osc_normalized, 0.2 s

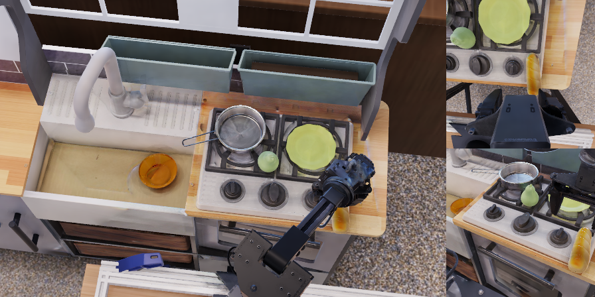R 224 -116 104, 6 9 -99, 6 -99 -8, 56. Camera -210 29 1257, 40 5 -92, 13 -99 0

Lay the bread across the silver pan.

[-0.012, -0.032, -0.079, -0.032, 0.019, 0.036, -1.00]
